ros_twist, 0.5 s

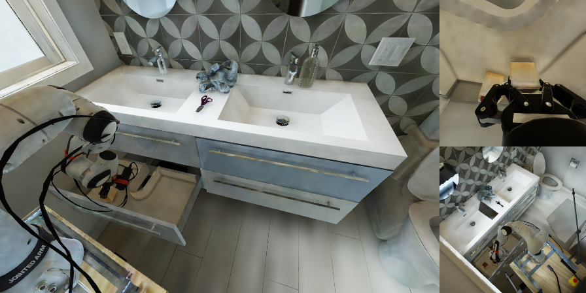R 286 380 -437, -23 40 -89, -88 -48 0, 67. Camera 122 -491 451, 61 35 -71, 45 -89 -5

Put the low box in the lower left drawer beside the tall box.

twist: {linear: {x: 0.001, y: -0.001, z: -0.001}, angular: {x: 0.00, y: 0.00, z: 0.00}}
gripper: {position: 0.026}
